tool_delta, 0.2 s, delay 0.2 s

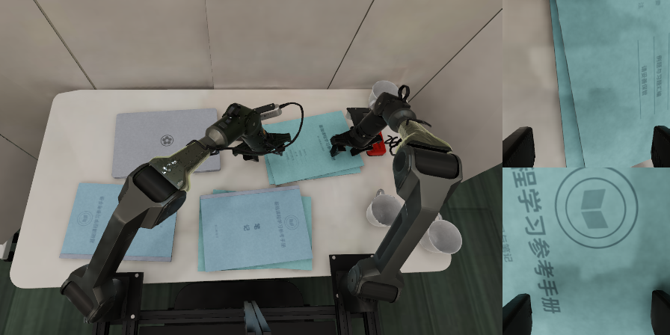R 333 832 408, -21 97 -9, 96 22 16, 66. L 92 797 378, 35 94 4, 93 -35 12, 68. Camera 864, 5 92 39, 100 -5 0

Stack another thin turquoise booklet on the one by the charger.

R466530492495506492500 L427402457508501499499
